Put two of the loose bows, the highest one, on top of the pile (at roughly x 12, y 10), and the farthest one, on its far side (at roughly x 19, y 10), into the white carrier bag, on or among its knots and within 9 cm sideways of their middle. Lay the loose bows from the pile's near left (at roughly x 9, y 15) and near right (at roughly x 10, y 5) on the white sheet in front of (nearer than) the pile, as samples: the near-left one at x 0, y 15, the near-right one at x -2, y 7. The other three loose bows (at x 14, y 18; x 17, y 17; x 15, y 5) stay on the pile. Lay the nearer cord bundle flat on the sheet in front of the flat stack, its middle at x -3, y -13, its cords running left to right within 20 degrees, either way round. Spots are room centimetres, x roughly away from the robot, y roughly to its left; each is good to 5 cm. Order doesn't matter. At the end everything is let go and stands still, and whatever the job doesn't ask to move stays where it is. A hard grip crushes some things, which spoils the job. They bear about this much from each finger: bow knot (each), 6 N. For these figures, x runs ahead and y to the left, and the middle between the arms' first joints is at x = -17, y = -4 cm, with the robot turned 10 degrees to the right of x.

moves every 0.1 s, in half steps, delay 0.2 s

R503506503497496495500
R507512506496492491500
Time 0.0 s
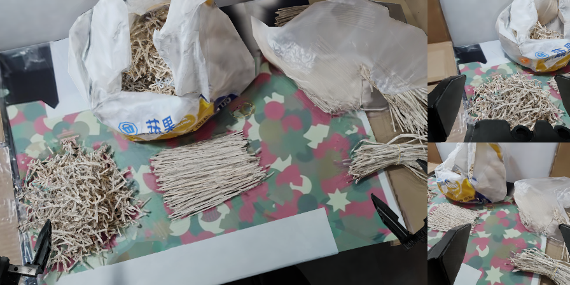C575 R566699291444528578581500558081e569707226 L431703277516528595599494485082e455711212

R515524514491484477500
R520532519489478470500e553460503
R527546525483470459500e567444512
R530554528480464456500
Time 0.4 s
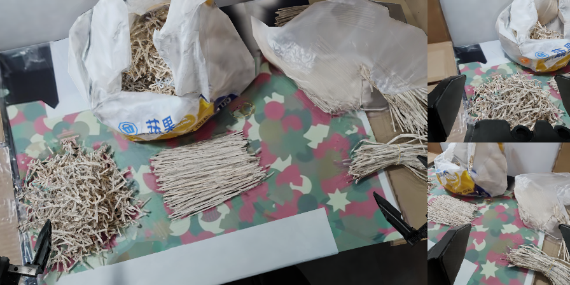C575 R568702293442538572576494565081e574703228 L431703277516528595599494485082e455711212

R533558533479460452500
R540562530476462449500
R542564529476460447495e541438559
R544564529476460447495e533436566
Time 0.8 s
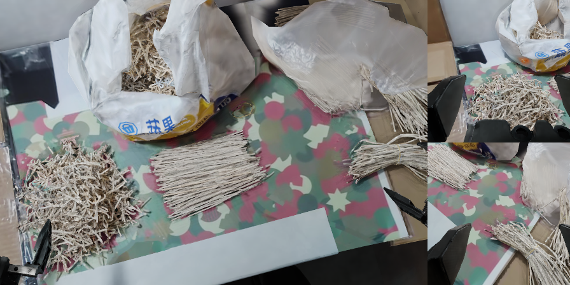C575 R574711299443563552556484581081e584694234 L431703277516528595599494485082e455711212

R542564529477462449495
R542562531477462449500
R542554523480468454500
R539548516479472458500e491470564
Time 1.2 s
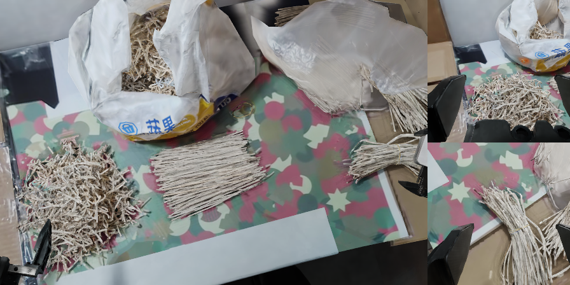C575 R580721304454583531531483593076e588686245 L431703277516528595599494485082e455711212

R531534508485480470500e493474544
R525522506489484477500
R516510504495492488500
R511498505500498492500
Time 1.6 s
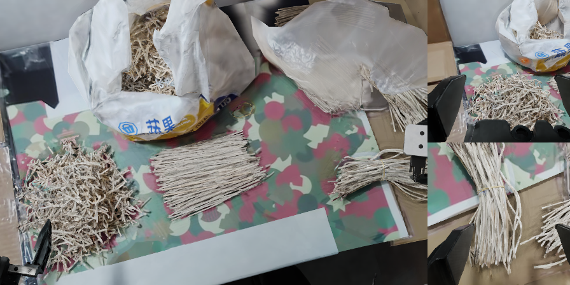C575 R585729307471595513510490599075e586682256 L431703277516528595599494485082e455711212

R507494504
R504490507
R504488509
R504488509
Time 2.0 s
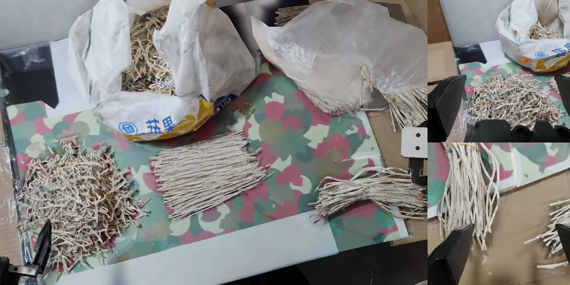C575 R586731306473596510509492599075e586682258 L431703277516528595599494485082e455711212

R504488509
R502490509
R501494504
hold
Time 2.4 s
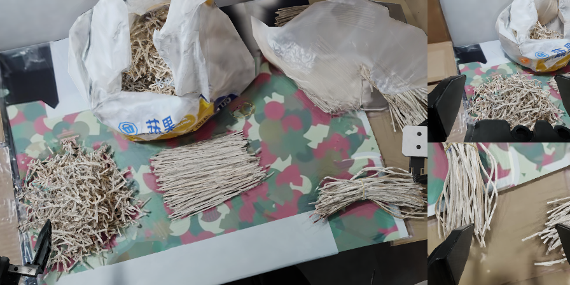C575 R586730307474596512509490599075e586682258 L431703277516528595599494485082e455711212

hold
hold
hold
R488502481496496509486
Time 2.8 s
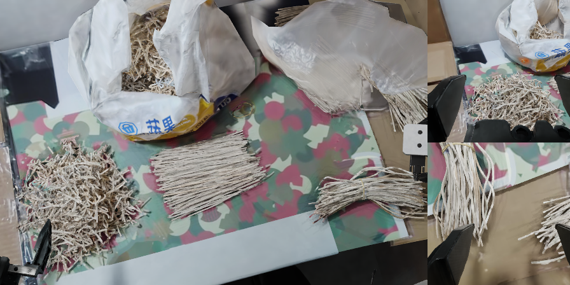C575 R586729308474596513509489599075e586681258 L431703277516528595599494485082e455711212

R474502463492494517486
R447504438488490530492
R428506423485490537500
R427520445490492533500e511498466
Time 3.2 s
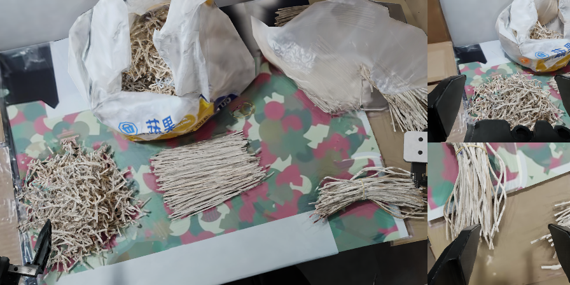C575 R585730303469595509508493599062e587682255 L431703277516528595599494485082e455711212

R435534472496494524500e501504486
R449552488497496512500
R455562491496498507500
R466554496
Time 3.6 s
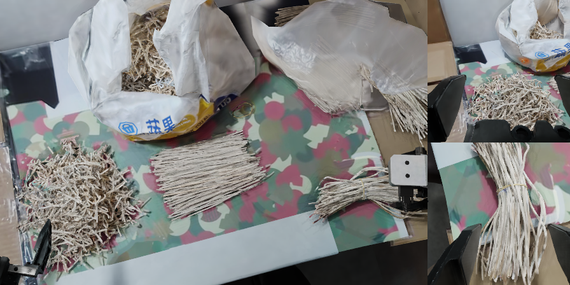C575 R575734294455589502504500600061e588682249 L431703277516528595599494485082e455711212

R478544497
R487532495
R489524495
R493514496500502502460
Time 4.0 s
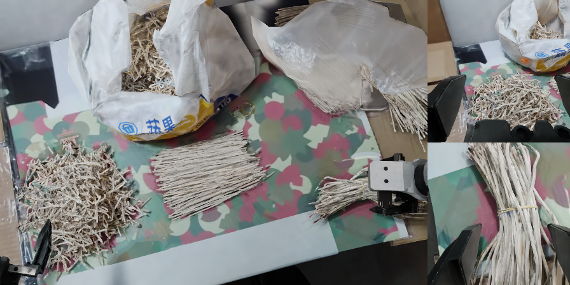C575 R569742294453588501503501600061e587687250 L431703277516528595599494485082e455711212

R495508497500502502460
R495506497500500502460
R495506495498500501469
R495506495498500501469
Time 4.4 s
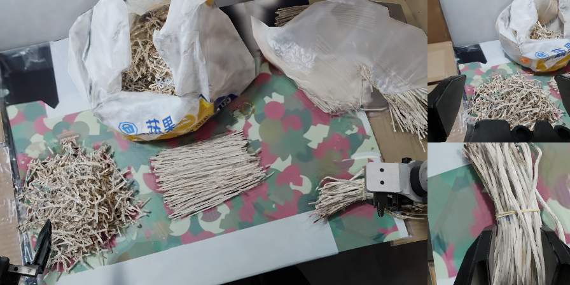C575 R569744294454589501504500600032e586688250 L431703277516528595599494485082e455711212

R495506495498500501469
R495504495
R495504495
R495504495
R495504497
R495504495
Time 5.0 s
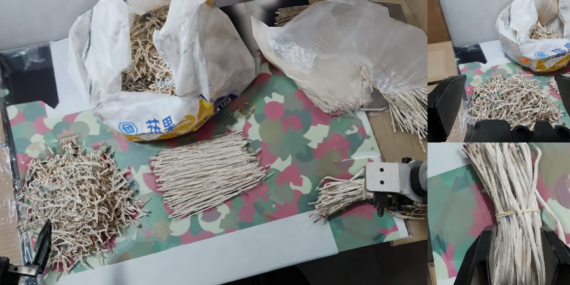C575 R569744294454589502504500600032e586688250 L431703277516528595599494485082e455711212

R495504495
R495504495
R495504495
R493496494
R491488494
R476472488
R462458487500498502490
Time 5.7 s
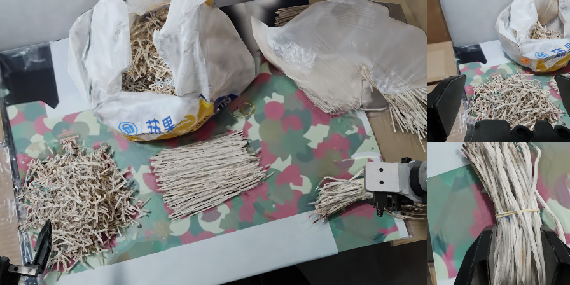C575 R568744293454589501504501600032e587687249 L431703277516528595599494485082e455711212

R436450482503494503490
R415454475503490503490
R397468465503482503490
R388480460504478501490
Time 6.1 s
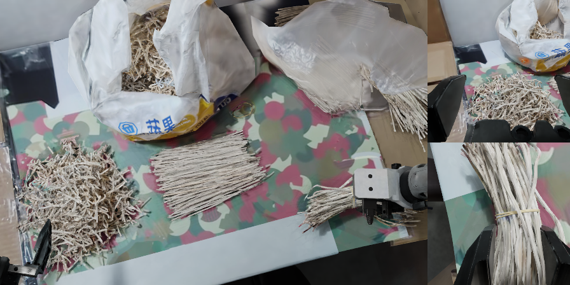C575 R561739289454589498501503600032e588685247 L431703277516528595599494485082e455711212

R384494453500474500490
R385502449500472500490
R390510446499474498490
R394516443499474498490
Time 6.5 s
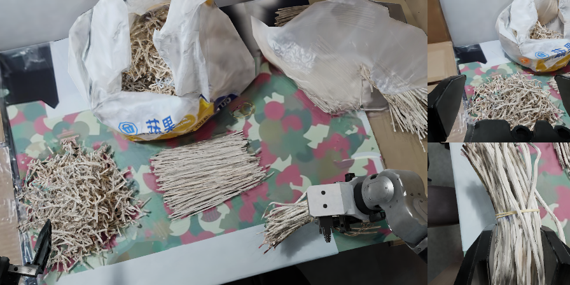C575 R541735283453588494488500599032e587686249 L431703277516528595599494485082e455711212

R408528448499480496490
R421540452499484496490
R445546464499490496490
R461544474499492496490
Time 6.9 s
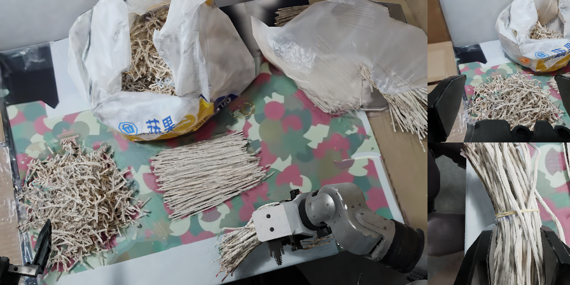C575 R522738275453587487474500597032e580694257 L431703277516528595599494485082e455711212

R482534487
R491520496
R496508499
R494504499
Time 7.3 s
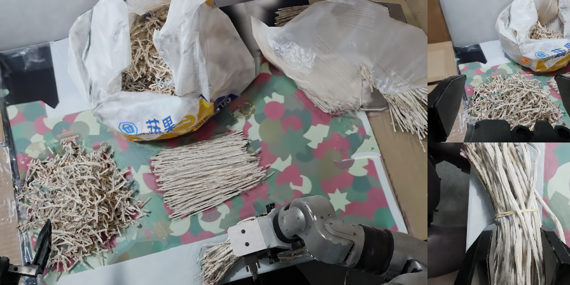C575 R516744271456588484471502596032e574699259 L431703277516528595599494485082e455711212

R494502499
R494502499
R494502499
R494502499
R494502499
R494502499
R494502499501498502538 L505510497494500501500
R494502499501498502538 L508522494489498503500
R495500497501498502531 L515544487476498504490
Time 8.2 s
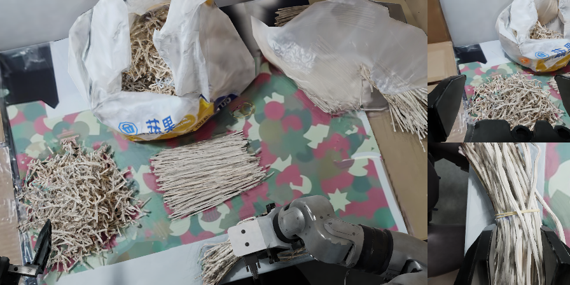C575 R516745271456588485470502596038e574700259 L431703277516528595599494485082e455711211

R495498497502498500511 L523560483468496506490
R502488499 L530580477456496510486
R510476502 L536592472450494512490
R522456510500500502500 L535588474452496511488
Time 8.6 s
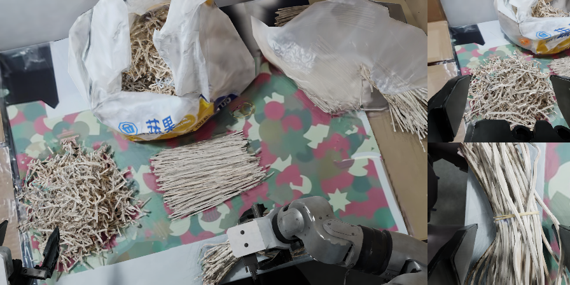C575 R516745271456588485470501595069e574699259 L434712274514543589599494487071e456710208

R533442516499500506500 L532578477456496510492
R546430522497500512500 L523558483468496506494
R553422527496500516500 L514542485476496506500
R552424533496500517500 L504522491487498503500
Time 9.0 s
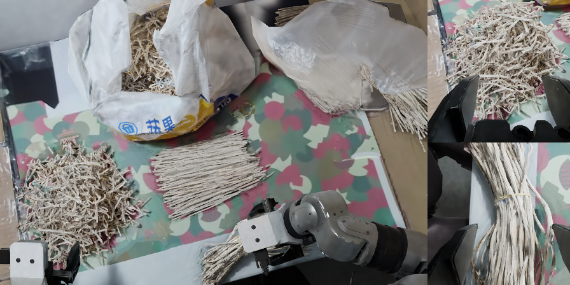C575 R522737273455588485471501596069e579694258 L440727270508568573600497491056e458709204

R549432537497500520500 L499510494493500502500
R537450532498500518500 L497502497
R528462528501500515500 L497502497
R514476518502500509500 L497502497
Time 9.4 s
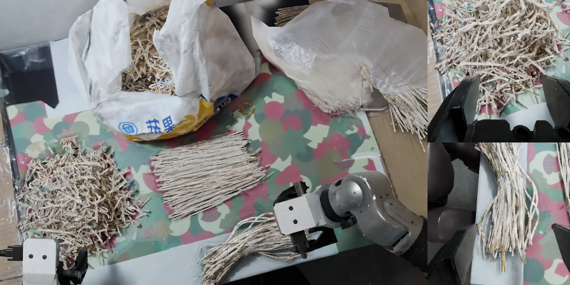C575 R531727277447583482471502596069e585687253 L442730269508572569600498491055e458709203

R510486511 L497502497
R505492505
R505496503
R503496503
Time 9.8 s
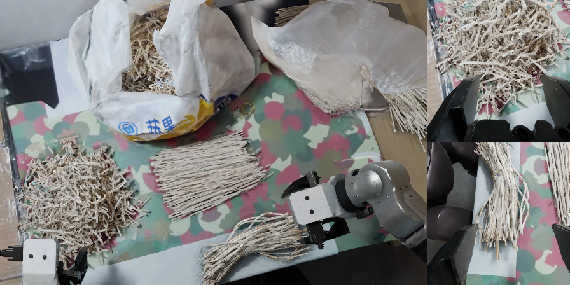C575 R532724279444581482470500595069e586686252 L441730268507572569600498491055e458709203

R503496503
R501496502
hold
hold
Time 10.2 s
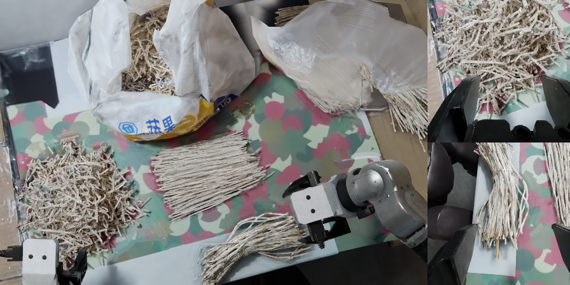C575 R532724279444581482470500595069e587686252 L441730268507572569600498492055e458709203

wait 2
L500508508500498500495
L498516516498498501495
L499528529496498501495
L502538535494500501495
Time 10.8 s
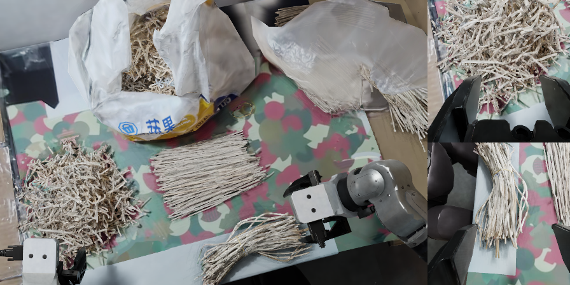C575 R533724280444581482471500596069e587686252 L441731269506573568600499493051e457709205

L503536532494500499495
L503530523
L504520516
L503512513
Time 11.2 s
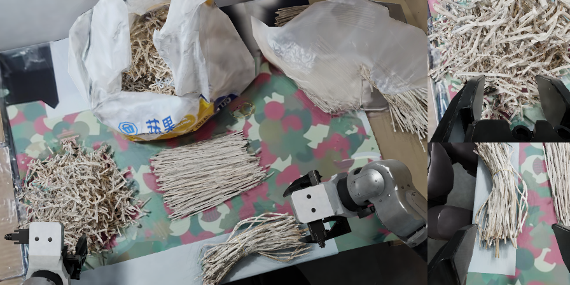C575 R533724280444581483471500596069e587686252 L441737274506575566600499493045e457711209

L503504511502500500495
L504500509502500500495
L503498505502500500495
L503498503502500499495
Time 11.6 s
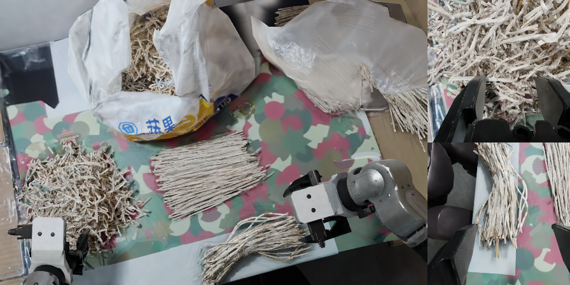C575 R533724280444581483471500596069e587686252 L441739275505576565600499493042e457711210

L503498503502500499495
L503498505502500499495
L501496502502500500495
L501498502502500500495
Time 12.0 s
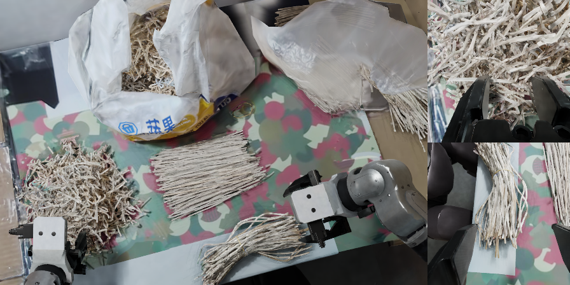C575 R533724280444581483471500596069e587686252 L441739276505576565600499493035e457711210

L501498502502500500495
L500498500500500500495
L500500500500500500495
L500500500500500500495
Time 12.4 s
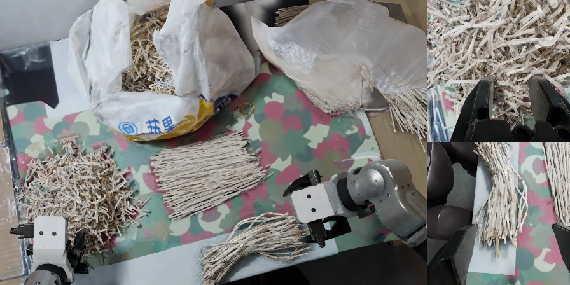C575 R533724280444581483471500596069e587686252 L441739276505575566600499493028e458712210

hold
hold
hold
hold
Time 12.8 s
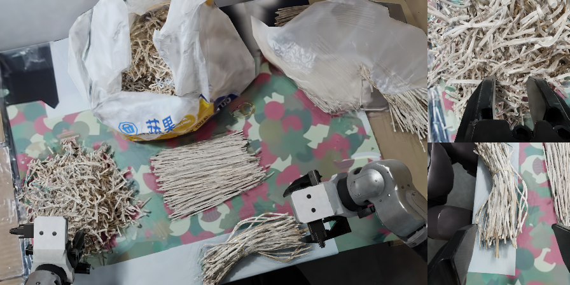C575 R533724280444581483471500596069e587686252 L441739276505575566600499493026e457711209

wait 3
L500492492500502500495
L502484484500504500509
L509480463498518500500
L517478449496528501500
L529490431496544501500
L538498423498552501500
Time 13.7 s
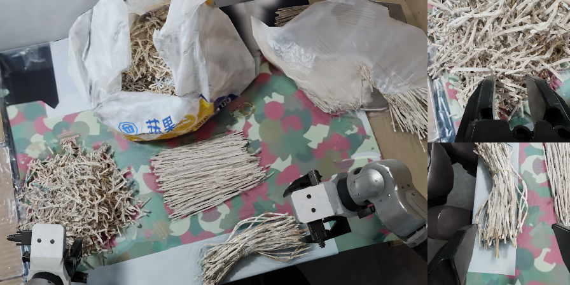C575 R533724280444581483471500596069e587686252 L442737269510577563599499486026e457708204

L537518427498550501500
L530532437500544502500
L523540458502530500500
L518544469500518498500
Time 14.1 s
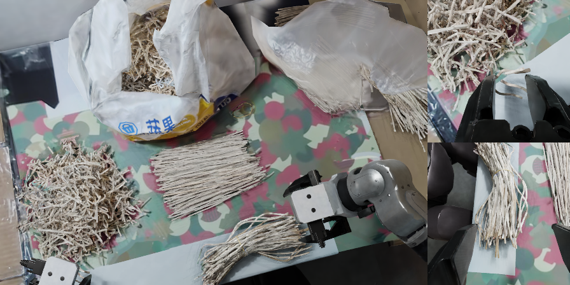C575 R533724280444581483471500596069e587686252 L447740256526579555591499458026e458702193

L510534484500506500500
L505524489
L501512494
L501506494
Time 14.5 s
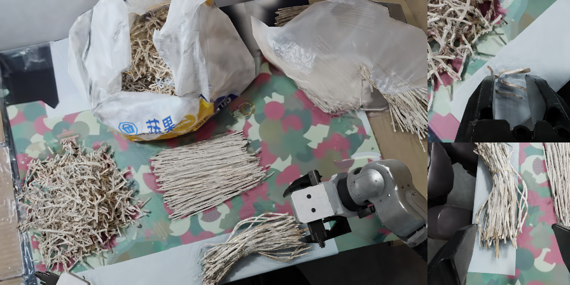C575 R533724280444581483471500596069e587686252 L450746253530579554587500451026e461700190

L503504497
L503502497
L501502496
L501502496
L501502496
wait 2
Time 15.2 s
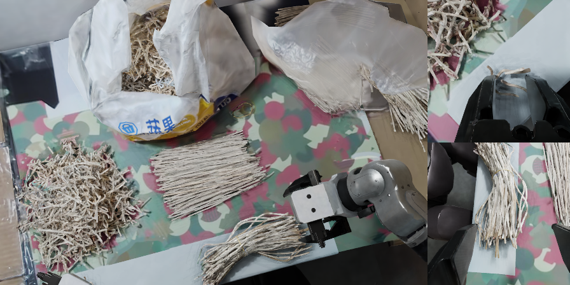C575 R533724280444581483471500596069e587686252 L450746253530579553587500451026e461701190

hold
hold
L500500500500500500514
L500500500500500500513
L500500500500500500507
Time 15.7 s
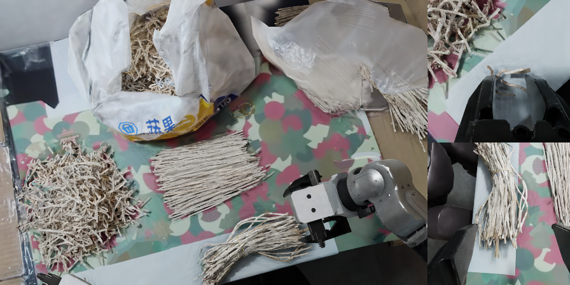C575 R533724280444581483471500596069e587686252 L450746252530579553587499452028e461701190

hold
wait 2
L500488500
L500476502
L498454516502500499500
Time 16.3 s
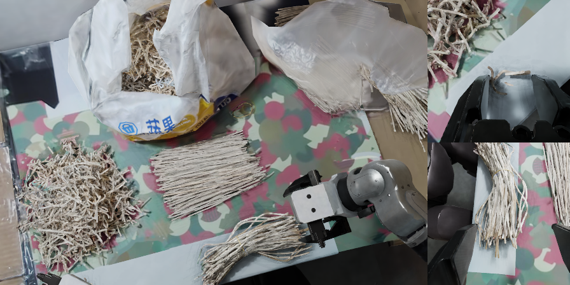C575 R533724280444581483471500596069e587686252 L450746252530579553588499452038e461700190

L497438528505500497500
L496426549507496496507
L495420563510494494507
L495426581512492493509
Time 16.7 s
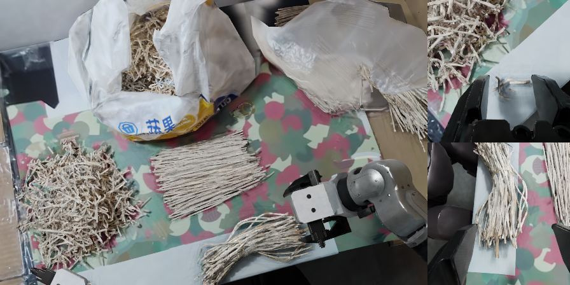C575 R533724280444581483471500596069e587686252 L449737256530578555588500452041e457701193

L495434589513490491506
L496448583509490490507
L499460572506492491505
L498476549502494492505
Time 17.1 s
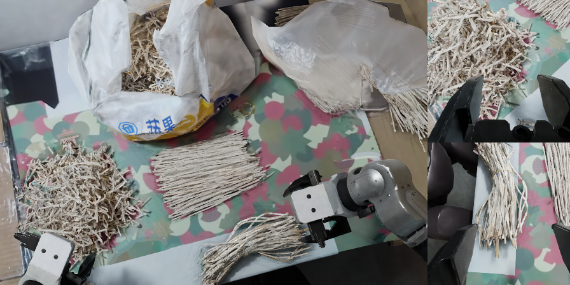C575 R533724280444581483471500596069e587686252 L448725271530572563590501456050e450703203

L498484534501496494500
L498492518
L500496508
L499498504
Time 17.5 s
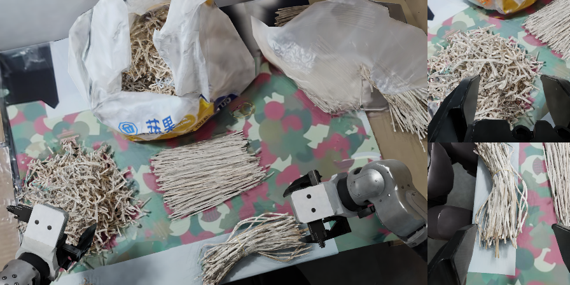C575 R533724280444581483471500596069e587686252 L448721280531568566591498459055e446704213

L499496504
L499496504
L499494504
L499496504
hold
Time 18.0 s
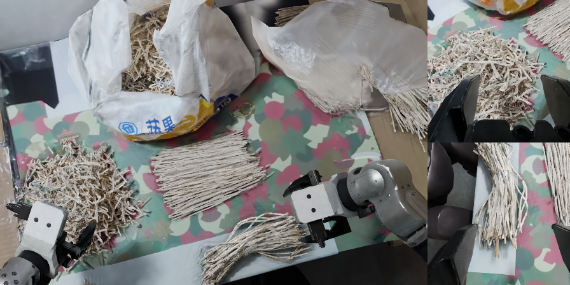C575 R533724280444581483471500596069e587686252 L448721280531569566591498459055e445704213

hold
hold
L507506504500500502495
L514514510500500502495
L522526518498500501495
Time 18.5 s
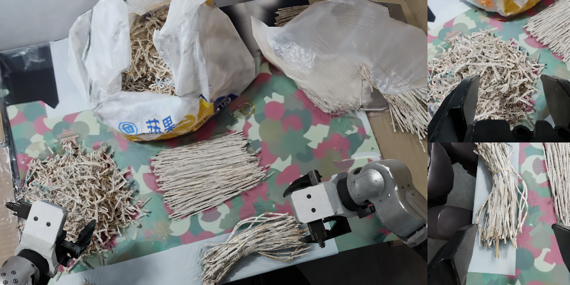C575 R533724280444581483471500596069e587686252 L448721280531569566591498459055e445704214

L527534523498500501495
L521534522498500501495
L514530518
L507518514
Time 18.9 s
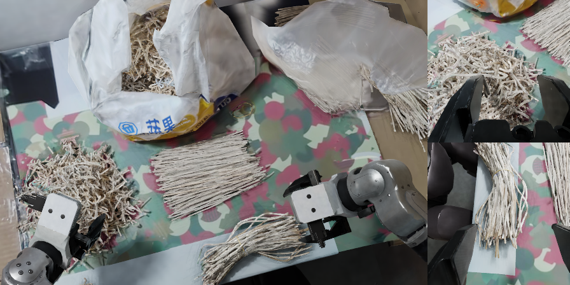C575 R533724280444581483471500596069e587686252 L452725284531569565591498458048e447706216

L505512512
L502506507500498502495
L501504502501498502495
L500502500500498500495
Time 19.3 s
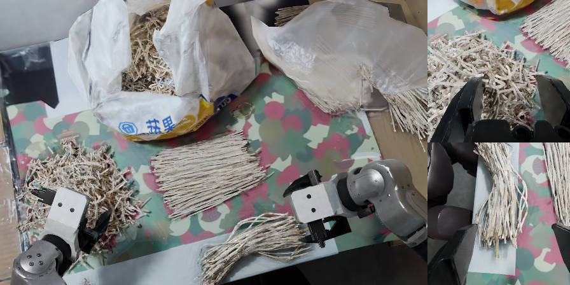C575 R533724280444581483471500596069e587686252 L453728286531570564591498458044e448707218

L500500500502500500495
L500498502502500500495
L500498502502500500495
L500500502500500500495
